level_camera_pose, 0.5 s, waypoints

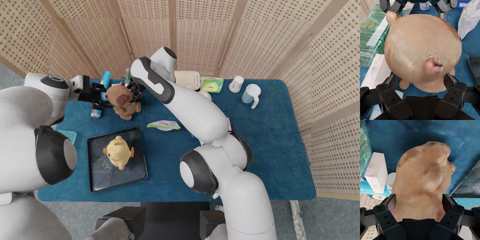R -258 754 433, -68 71 -18, 26 0 -97, 76. L -358 766 411, 68 71 16, 22 0 -98, 76. Camera 880, 1 93 36, 100 -1 0
R435688358432571482526500403076 L410692353568571516522500402076

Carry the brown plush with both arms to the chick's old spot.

R434672358433572483525499403076 L413674353567572517525500403076
